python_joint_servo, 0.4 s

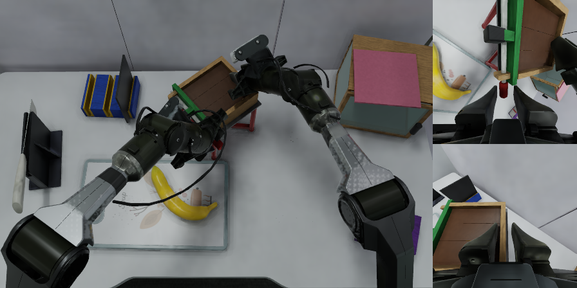R joints 23 130 -113 23 35 -31, 548 -28 190, 56 48 -67, 65 -76 -1, 26. L joints -32 105 -83 -12 42 -65, 383 27 180, 33 -39 -86, 56 -66 51, 32. Camera 5 4 999, 41 2 -91, 2 -100 -2
right.servo_j([0.406, 2.263, -1.975, 0.394, 0.615, -0.544])
right.gripper.move(0.026)
left.servo_j([-0.560, 1.827, -1.457, -0.201, 0.741, -1.141])
left.gripper.move(0.032)

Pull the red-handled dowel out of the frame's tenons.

right.servo_j([0.413, 2.262, -1.967, 0.384, 0.595, -0.539])
right.gripper.move(0.025)
left.servo_j([-0.572, 1.838, -1.445, -0.194, 0.721, -1.150])
left.gripper.move(0.000)
